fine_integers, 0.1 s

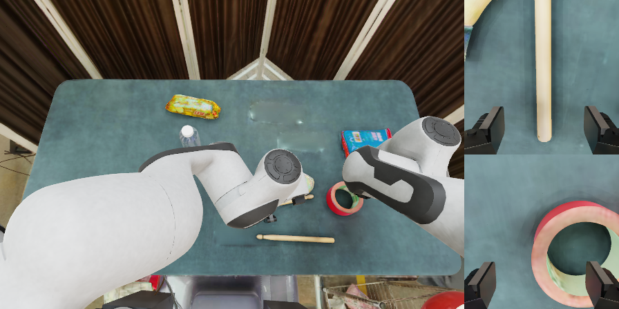R 461 -405 98, 0 1 -100, -98 21 0, 64. L 376 -118 84, -1 0 -100, -96 -27 1, 58. Camera 220 -35 847, 37 2 -93, 7 -100 1
46059,-40451,9802,-19790,24374,96,6418,37573,-11835,8448,25010,-18967,-80,5751

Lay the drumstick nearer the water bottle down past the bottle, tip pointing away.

46339,-40188,9128,-19525,24580,69,6400,37572,-11835,8448,24986,-18999,-77,5800
